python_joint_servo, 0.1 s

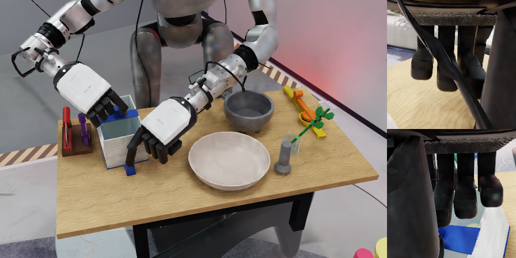R joints -8 -50 -50 26 11 -81 66, 101 -226 278, -31 48 -82, 83 56 1, 20, tips 6 94 210, -9 161 199, -14 78 131, -32 79 122, -51 87 115. L joints -73 15 -52 15 59 -2 -10, 194 -164 197, -45 -28 -85, -36 93 -12, 93, tips -46 -61 181, -69 -213 176, -50 -79 119, -66 -78 108, -83 -83 96. Camera 949 -281 874, -76 22 -62, 28 96 0
right.servo_j([-0.135, -0.871, -0.867, 0.462, 0.195, -1.412, 1.144])
right.gripper.move(0.020)
right.move_thumb(0.006, 0.094, 0.210)
right.move_index(-0.009, 0.161, 0.199)
right.move_middle(-0.014, 0.078, 0.131)
right.move_ring(-0.032, 0.079, 0.122)
right.move_little(-0.051, 0.087, 0.115)
left.servo_j([-1.269, 0.257, -0.913, 0.266, 1.025, -0.038, -0.175])
left.gripper.move(0.093)
left.move_thumb(-0.046, -0.061, 0.181)
left.move_index(-0.069, -0.213, 0.176)
left.move_middle(-0.050, -0.079, 0.119)
left.move_ring(-0.066, -0.078, 0.108)
left.move_little(-0.083, -0.083, 0.096)

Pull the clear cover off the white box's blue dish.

right.servo_j([-0.136, -0.871, -0.867, 0.462, 0.196, -1.412, 1.145])
right.gripper.move(0.000)
right.move_thumb(0.006, 0.094, 0.209)
right.move_index(-0.009, 0.160, 0.199)
left.servo_j([-1.262, 0.266, -0.916, 0.291, 1.026, -0.040, -0.181])
left.gripper.move(0.100)
left.move_index(-0.069, -0.212, 0.176)
